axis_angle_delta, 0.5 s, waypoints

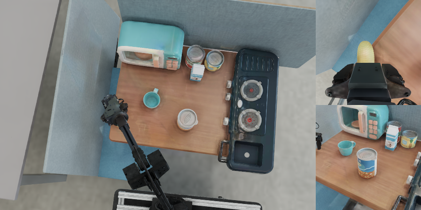R 305 222 40, -5 4 -100, 60 -80 -7, 53. Camera 123 54 1099, 21 2 -98, 10 -100 0

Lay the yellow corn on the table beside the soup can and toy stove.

position: 0.3 0.5 -0.4; rotation: 0.44 -0.84 0.32 0.3
